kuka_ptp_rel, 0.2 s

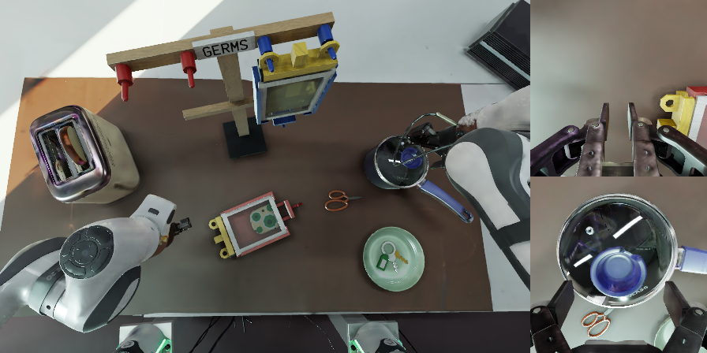R joints 9 12 -15 -101 3 113 37, 621 -437 168, 0 -1 -100, -66 -75 1, 86. L joints -45 -14 20 -144 6 131 -49, 413 246 93, 0 0 -100, 38 -92 0, 24. Camera 470 4 763, 15 -2 -99, 0 -100 2

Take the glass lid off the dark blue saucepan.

R: PTP_REL {A1 -0.03, A2 0.43, A3 0.04, A4 -0.85, A5 0.12, A6 1.29, A7 0.10}
R: GRIP(85.7)
L: GRIP(23.7)
